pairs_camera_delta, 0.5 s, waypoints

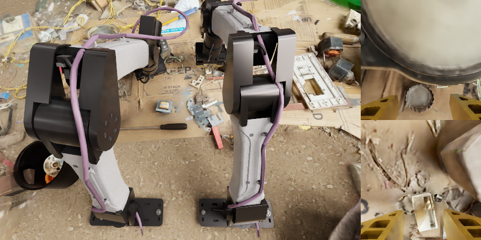R 103 -209 678, 2 20 98, 100 0 -2, 38. L -112 -181 662, -13 -9 99, 94 -33 10, 48. Camera 573, -2 -39 -92

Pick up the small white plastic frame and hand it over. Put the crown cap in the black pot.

R: position x=+0 y=+0 z=+16 rotation rx=-0.1 ry=-0.5 rz=+0.4 grip=-1 | L: position x=-3 y=+11 z=+20 rotation rx=-2.0 ry=-0.8 rz=+0.1 grip=-1
